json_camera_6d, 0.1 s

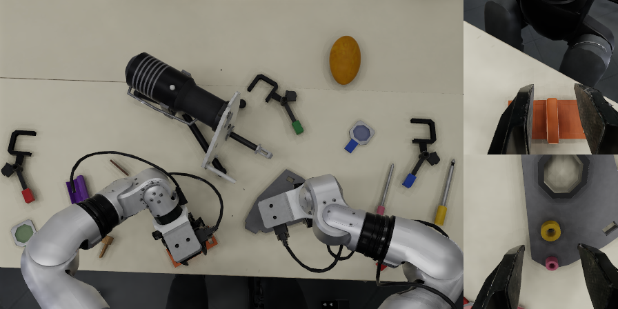R 137 101 788, 0 25 97, -28 -93 24, 42. L -70 187 768, 34 78 53, -88 47 -12, 32. Camera 840, 0 -25 -97
{"right": {"position": [0.137, 0.101, 0.788], "rotation": [-0.959, 0.273, -0.073, -0.283, -0.929, 0.240], "gripper": 0.042}, "left": {"position": [-0.070, 0.187, 0.768], "rotation": [0.338, 0.424, -0.840, -0.877, 0.466, -0.117], "gripper": 0.032}}

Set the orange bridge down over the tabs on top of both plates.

{"right": {"position": [0.138, 0.101, 0.792], "rotation": [-0.959, 0.273, -0.072, -0.282, -0.930, 0.236], "gripper": 0.042}, "left": {"position": [-0.071, 0.187, 0.773], "rotation": [0.337, 0.426, -0.839, -0.877, 0.466, -0.116], "gripper": 0.031}}
